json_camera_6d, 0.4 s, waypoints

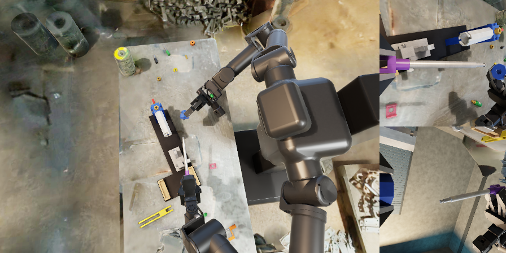R -19 -52 1073, -65 64 -41, 34 -24 -91, 40. L -8 226 991, -9 -43 90, 99 -11 4, 22. Camera 1220, 0 -31 -95
{"right": {"position": [-0.019, -0.052, 1.073], "rotation": [0.682, 0.729, 0.058, 0.338, -0.243, -0.909], "gripper": 0.040}, "left": {"position": [-0.008, 0.226, 0.991], "rotation": [-0.085, -0.894, -0.440, 0.993, -0.115, 0.041], "gripper": 0.022}}

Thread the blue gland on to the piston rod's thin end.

{"right": {"position": [-0.031, 0.013, 1.021], "rotation": [0.685, 0.651, 0.328, 0.522, -0.125, -0.844], "gripper": 0.000}, "left": {"position": [-0.008, 0.226, 0.991], "rotation": [-0.087, -0.894, -0.440, 0.992, -0.116, 0.040], "gripper": 0.000}}
